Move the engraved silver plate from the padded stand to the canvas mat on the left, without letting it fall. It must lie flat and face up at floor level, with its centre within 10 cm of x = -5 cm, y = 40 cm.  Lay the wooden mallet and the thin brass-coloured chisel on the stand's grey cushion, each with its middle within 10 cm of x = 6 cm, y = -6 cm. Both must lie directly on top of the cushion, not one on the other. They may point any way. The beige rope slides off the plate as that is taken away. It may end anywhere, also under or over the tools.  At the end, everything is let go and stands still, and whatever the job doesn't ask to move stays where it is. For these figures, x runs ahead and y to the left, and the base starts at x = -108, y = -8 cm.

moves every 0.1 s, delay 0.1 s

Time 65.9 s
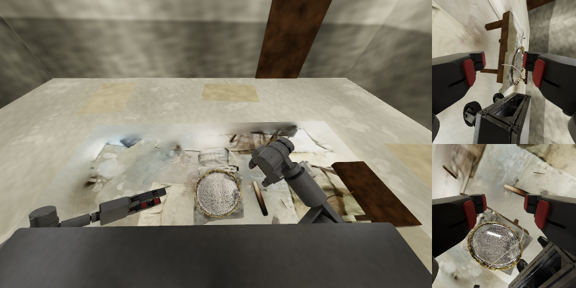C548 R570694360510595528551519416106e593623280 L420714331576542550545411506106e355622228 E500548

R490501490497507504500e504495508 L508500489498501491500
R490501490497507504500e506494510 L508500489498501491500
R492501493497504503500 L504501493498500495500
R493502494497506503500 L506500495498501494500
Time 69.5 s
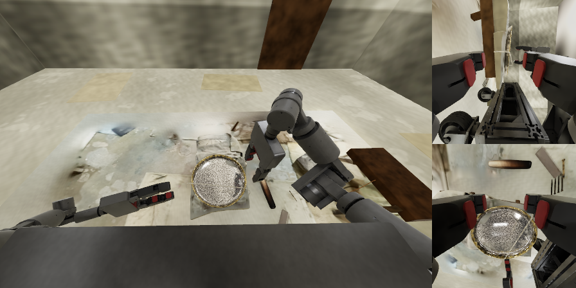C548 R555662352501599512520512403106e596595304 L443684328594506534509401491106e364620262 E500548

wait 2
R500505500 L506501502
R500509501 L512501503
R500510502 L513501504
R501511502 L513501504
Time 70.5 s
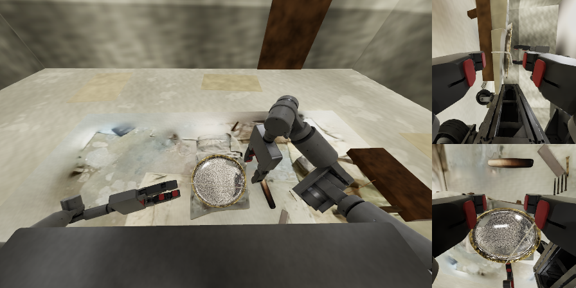C548 R555668353500599512519512403106e597598303 L452684330594505534509401491106e367625254 E500548

R500508501 L512502504
R501509501 L514501504
R501508501 L514501504
R500508501500500501500 L513502504
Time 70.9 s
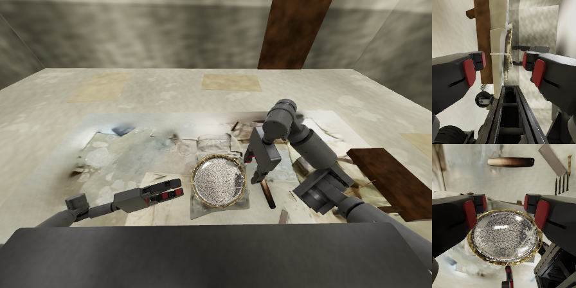C548 R555671354500599512519512403106e598599302 L457684333594505534509401491106e369627253 E500548

R500508501 L513502504
R501506501 L509501502
R496506500 L503501500
R491508500
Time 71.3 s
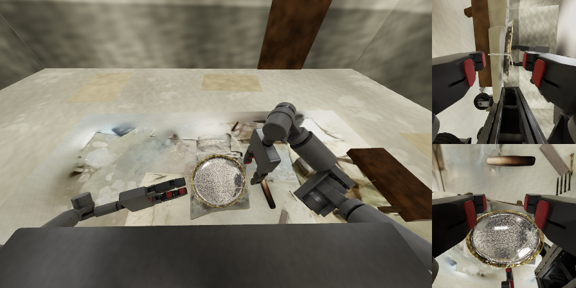C548 R555674354500599512519512402106e599600301 L461684334594505534509401491106e371628253 E500548

R493506500
R491502500
R487501500
R486500500
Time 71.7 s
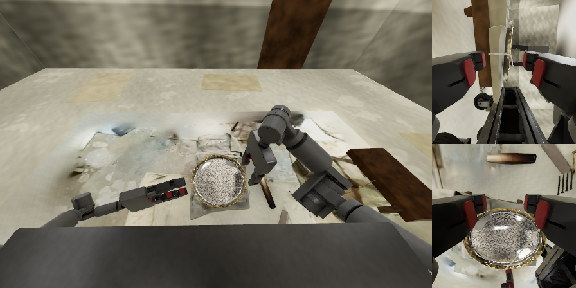C548 R551676353500599512519511403106e596600301 L461684334594505534509401491106e371628253 E500548

R487500500
R486500500
R486500500
R486500500
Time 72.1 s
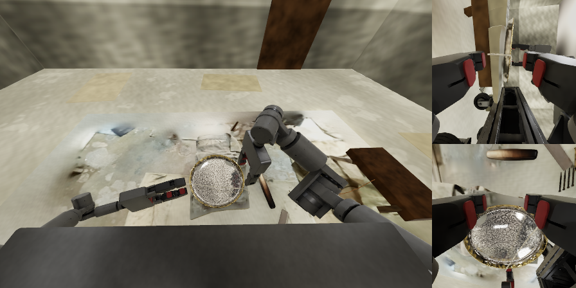C548 R547676353500599512520512403106e592599301 L461684334594505534509401491106e371628253 E500548

R485500500
R485500500
R487500500
R488500500e496493504
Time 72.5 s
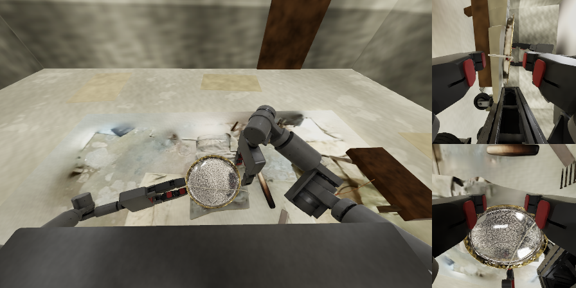C548 R541676353500599512520512403106e588597301 L461684334594505534509401491106e371628253 E500548

R488500500e497492504
R490500500
R491500500
R491500500
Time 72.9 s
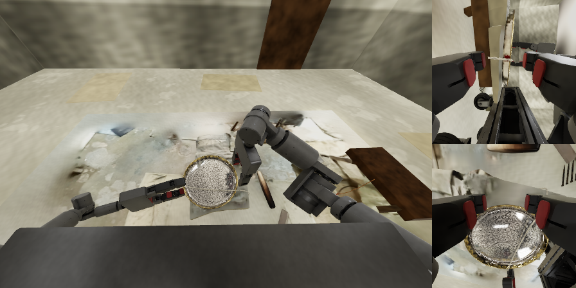C548 R537676353501599512520512403106e586595302 L461684334594505534509401491106e371628253 E500548

R492500501
R492500500
R492500500
R493501500
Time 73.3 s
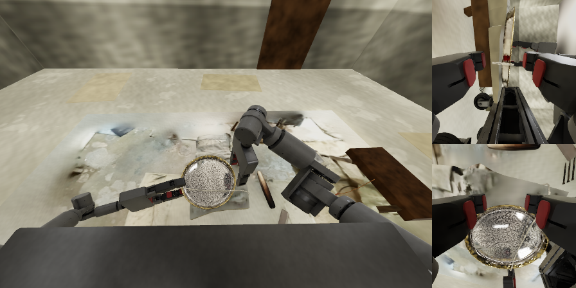C548 R535676353501599512520512403106e585594302 L461684334594505534509401491106e371628253 E500548

R495501500e501494503
R495500500e502494504
R495500501
R495500501
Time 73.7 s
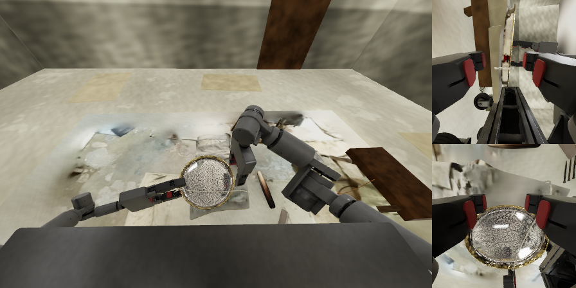C548 R533676353501599512520512403106e584593303 L461684334594505534509401491106e371628253 E500548

R494500500
R494500500
R494500500
R494500500
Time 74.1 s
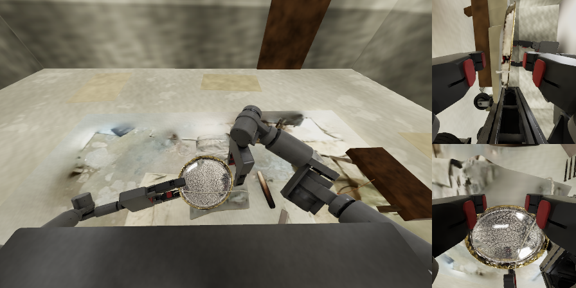C548 R531676353501599512520512403106e583592303 L461684334594505534509401491106e371628253 E500548

R494500500
R494500500
R496500500
R498501500e503496503
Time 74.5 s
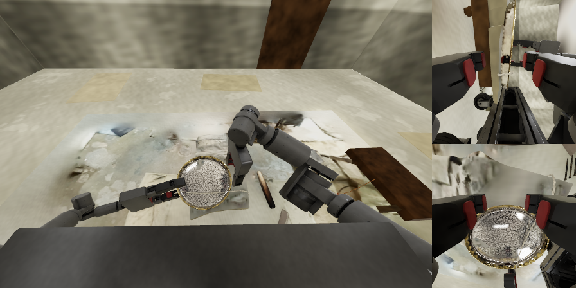C548 R529676353500599512520512403106e582591303 L461684334594505534509401491106e371628253 E500548

Re503496503
hold
hold
hold
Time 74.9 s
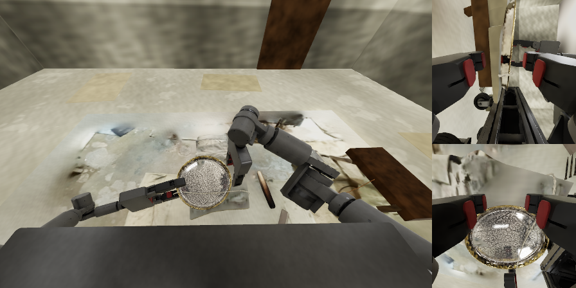C548 R529676353500599512520512403106e582590304 L461684334594505534509401491106e371628253 E500548

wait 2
R501494500 L500500501500500500475
R503489501 L500500501500500500475
R503492500 L500500500500500500507
R504492500 L500500500500500500480
R505489500 L500501500500500500474
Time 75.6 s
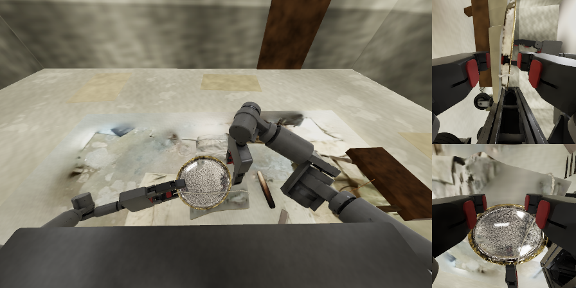C548 R529672353499599512519512403106e583589304 L461684334594505534509401491044e371628253 E500548

R504492501 L500501500500500500511
R504493501 L500500500500500500479
R504491500 L500500500500500500474
R504492500 L500500500500500500506
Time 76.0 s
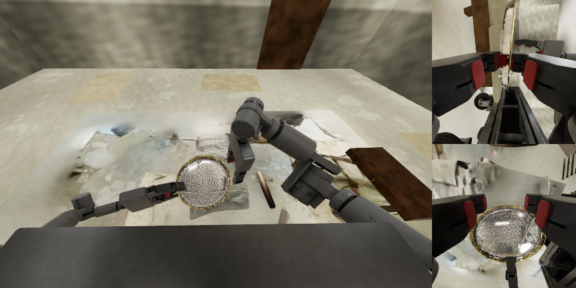C548 R530668353499599512519512403106e583587305 L461684334594505534509401491019e371628253 E500548

R504492500
R504493500 L500501500500500500482
R504493500 L500500500500500500477
R503494500 L500500500499500500508
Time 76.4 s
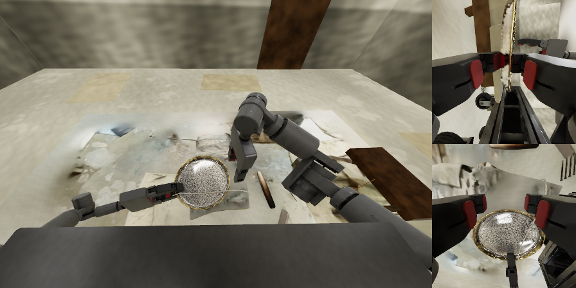C548 R532665353499599512519512403106e584585306 L461686333594506534509401492003e371628253 E500548

R503495500 L500500500501500500496
R503495500
R503495500
R502496500
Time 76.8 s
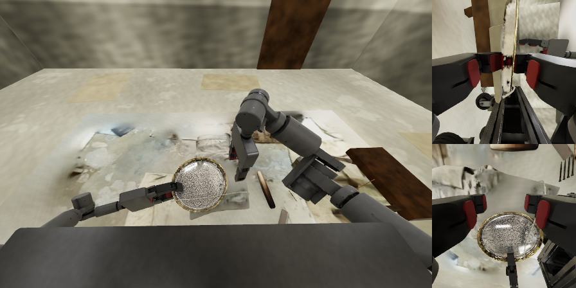C548 R532663353499599512519512403106e584584307 L461685334594506534510401489002e371627253 E500548

R502496500
R503496500
R502498500
R502498500
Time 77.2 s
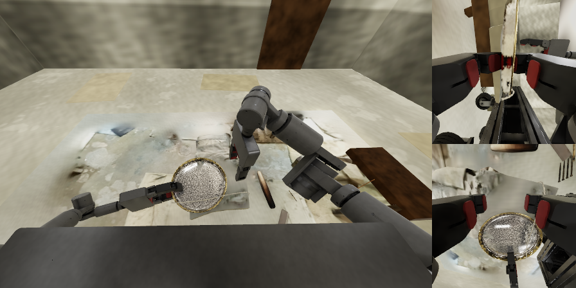C548 R533661354499599512519512403106e584583307 L461685334594506534510401489002e371627253 E500548

R502497500
R502496500
R503496500
R503496500
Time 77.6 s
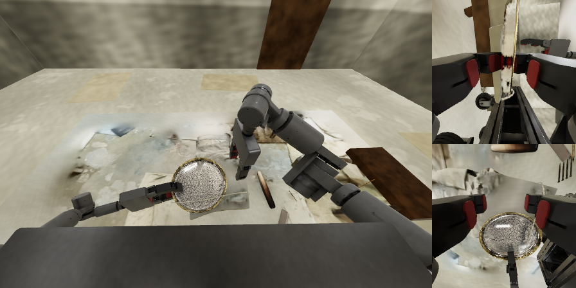C548 R533660354499599512519512403106e584583307 L461685334594506534510401489002e371627253 E500548

R503497499
R502496500
R501498500
hold
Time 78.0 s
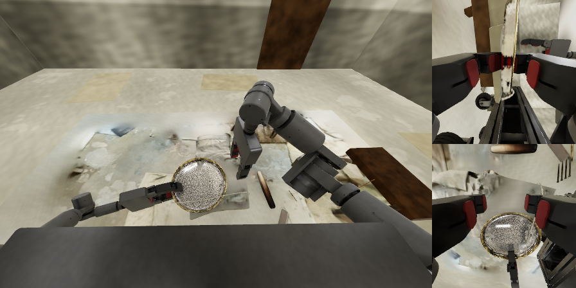C548 R534658354499599512518512402106e584583307 L461685334594506534510401489002e371627253 E500548

hold
hold
hold
R506500500499501500500 L500495500
R511500501499503500500 L499489500
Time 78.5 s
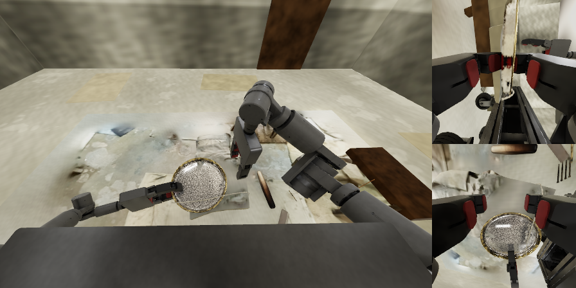C548 R534658354499599512518512402106e584583307 L461684333594506533510401490002e370628252 E500548

R511500501500504500500 L498487499
R511500501500504500500 L498487500
R512500501499504500500 L498487500
R512500501499504500500 L498487500
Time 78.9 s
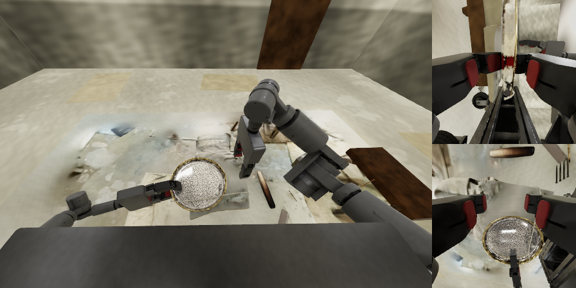C548 R539658355500599511513511401106e586583308 L461679333594506533509401492002e368628245 E500548

R511500501499504500500 L498487500
R510500500499504500500 L499488500
R511500500500504500500 L498488500
R511500501500504500500 L498487500
